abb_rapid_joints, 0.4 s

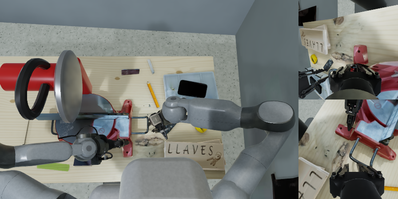R joints 33 49 -89 112 28 -31 -43, 371 -41 81, 0 26 -96, 88 46 13, 28. L joints 151 28 -74 -127 48 0 22, 302 83 63, 20 -54 -82, 1 84 -55, 22. Camera 50 -3 1294, 36 -2 -93, -2 -100 2
T_ROB_R: MoveAbsJ [33.1,48.8,-89.0,111.6,28.4,-30.7,-43.1], vmax, fine, tool0;
T_ROB_R: g_MoveTo 28.4;
T_ROB_L: MoveAbsJ [150.5,28.1,-73.9,-127.2,47.7,0.3,21.5], vmax, fine, tool0;
T_ROB_L: g_MoveTo 21.9;

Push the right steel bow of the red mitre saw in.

T_ROB_R: MoveAbsJ [32.2,57.2,-87.5,109.0,33.3,-33.7,-39.5], vmax, fine, tool0;
T_ROB_R: g_MoveTo 29.6;
T_ROB_L: g_MoveTo 0.0;
